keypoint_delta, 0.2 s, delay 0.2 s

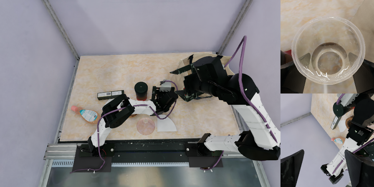R 132 540 375, -34 65 68, 26 76 -60, 87. L 105 869 530, 3 31 95, 100 5 -5, 80. Camera 942, -3 86 51, 100 4 0

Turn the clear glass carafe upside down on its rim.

R500500500498495503500502498 L504507500449484508531488498
